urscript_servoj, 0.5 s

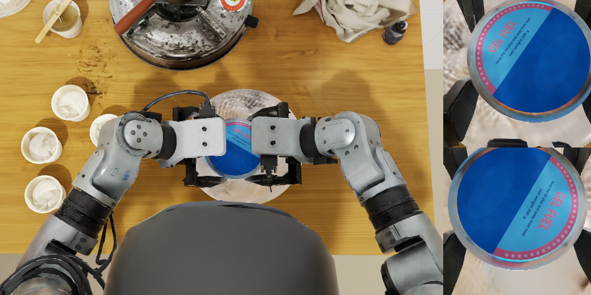R joints -32 -22 26 18 -13 3 66, 230 -28 30, -2 72 -70, 100 2 -1, 82. L joints -25 27 -26 3 13 18 -63, 225 20 32, 3 -71 -70, -100 -4 0, 82. Camera 105 13 774, 17 1 -99, 4 -100 0
servoj([-0.5554, -0.3898, 0.4523, 0.3206, -0.2212, 0.0443, 1.1559]) # right
rq_move(0) # right
servoj([-0.4381, 0.4683, -0.4591, 0.0593, 0.2221, 0.3170, -1.1014]) # left
rq_move(0) # left

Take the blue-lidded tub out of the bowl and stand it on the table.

servoj([-0.5578, -0.3792, 0.4659, 0.3377, -0.2342, 0.0330, 1.1421]) # right
servoj([-0.4375, 0.4603, -0.4725, 0.0684, 0.2328, 0.3113, -1.0901]) # left
